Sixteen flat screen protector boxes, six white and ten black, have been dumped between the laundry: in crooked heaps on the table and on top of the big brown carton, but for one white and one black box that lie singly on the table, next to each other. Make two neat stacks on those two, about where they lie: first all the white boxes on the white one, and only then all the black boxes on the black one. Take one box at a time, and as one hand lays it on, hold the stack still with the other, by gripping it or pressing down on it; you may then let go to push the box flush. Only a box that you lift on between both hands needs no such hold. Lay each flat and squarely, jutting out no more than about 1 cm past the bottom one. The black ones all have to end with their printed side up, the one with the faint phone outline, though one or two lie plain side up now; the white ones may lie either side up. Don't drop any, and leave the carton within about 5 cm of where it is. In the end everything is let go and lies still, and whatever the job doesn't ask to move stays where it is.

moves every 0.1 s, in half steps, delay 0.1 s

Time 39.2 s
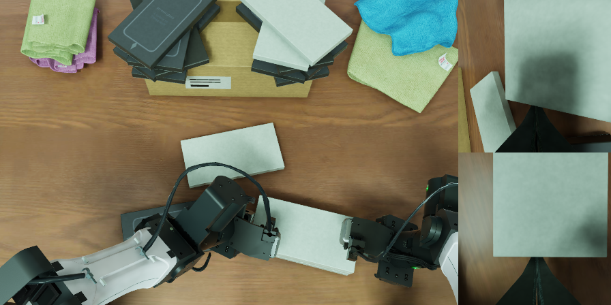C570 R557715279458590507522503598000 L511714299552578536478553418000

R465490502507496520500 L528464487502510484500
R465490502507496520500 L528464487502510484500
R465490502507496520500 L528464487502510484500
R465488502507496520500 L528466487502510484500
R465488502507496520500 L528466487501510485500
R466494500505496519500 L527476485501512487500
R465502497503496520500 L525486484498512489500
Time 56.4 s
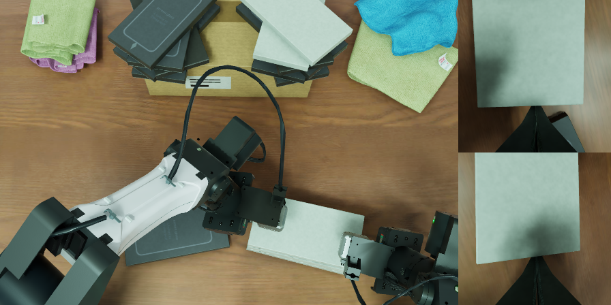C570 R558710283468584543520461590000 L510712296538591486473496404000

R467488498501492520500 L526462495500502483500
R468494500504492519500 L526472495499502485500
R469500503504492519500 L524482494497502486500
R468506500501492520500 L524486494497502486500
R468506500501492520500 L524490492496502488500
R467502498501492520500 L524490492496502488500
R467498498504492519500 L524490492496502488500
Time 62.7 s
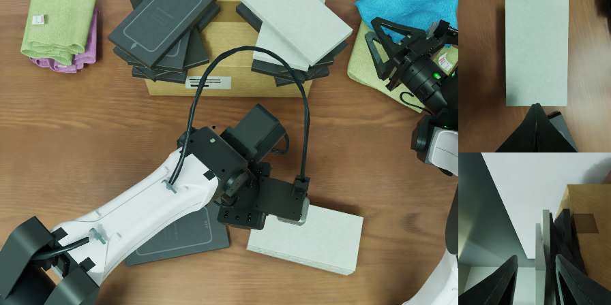C570 R562675368442497581500600504037 L516697296538592489474499403000

R500506504
hold
hold
hold
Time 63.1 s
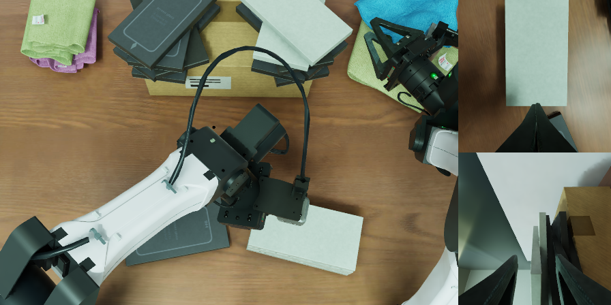C570 R562676369443498582500600503037 L516697296538592489474499403000

hold
R477500498501494498500
R456500498501490498500
R444500495500488500500
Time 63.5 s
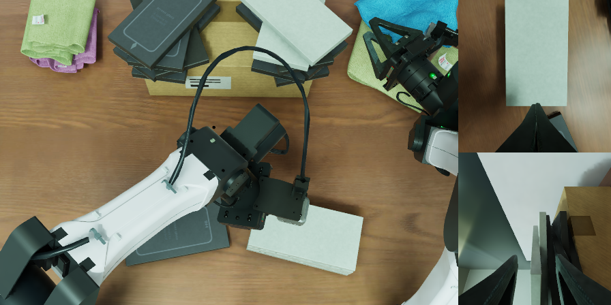C570 R560676369442497582501600504037 L516697296538592489474499403000

R446500494500488500500
R457500494500490500500
R464500494500492500500
R470500495500492500500
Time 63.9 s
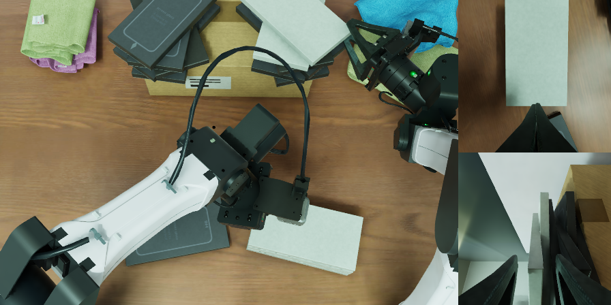C570 R551676368437497577501600504037 L516697296538592489474499403000

R475500497500494500500
R486500497
R494500498
R500500500500500500462
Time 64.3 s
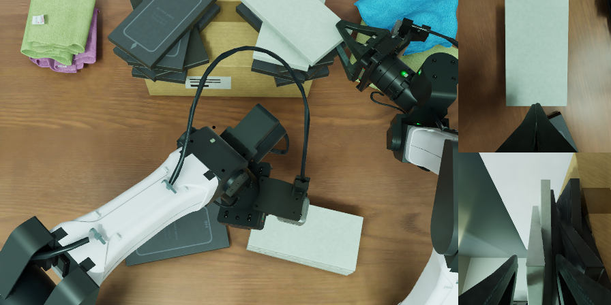C570 R547676368434497576501600504037 L516697296538592489474499403000

R500500500500500500462
R500500500500500500487
R501500498500500500487
R501484498502500501487
R501468496504500500490
R500458496506500502490
R500446496507500503490
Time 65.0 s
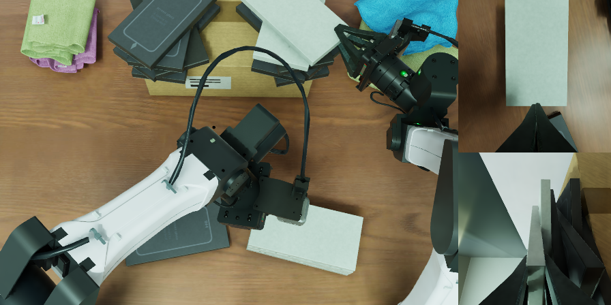C570 R547676368434497575501600504013 L516697296538592489474499403000

R508426490507498503490
R517410485505498504490
R521414446494492500490
R522430410482486495490
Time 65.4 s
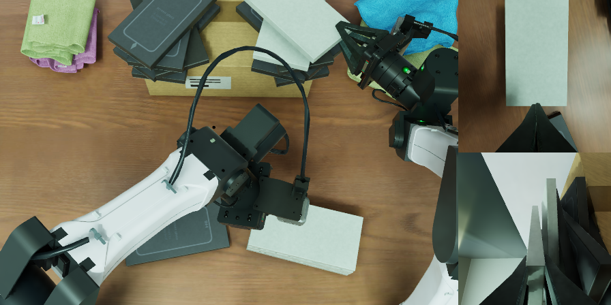C570 R548671367434501575500600498012 L516697296538592489474499403000

R528432372480480490490
R525436351484476487490
R523426346494474487490
R522414348506474485490
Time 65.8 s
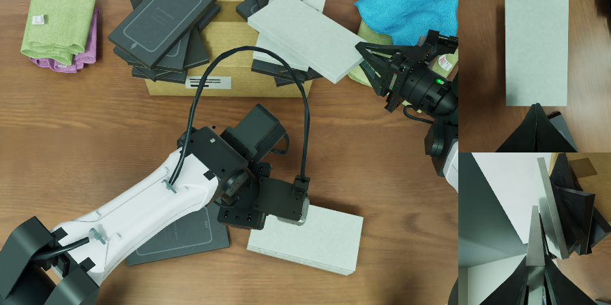C570 R553665350431518570502597478012 L516697296538592489474499403000

R524432350510478485490 L495530496
R529440359515482482490 L491560490497500503500
R542466381520484471490 L486572486494500504500
R555488401525486463490 L484570485493500508500
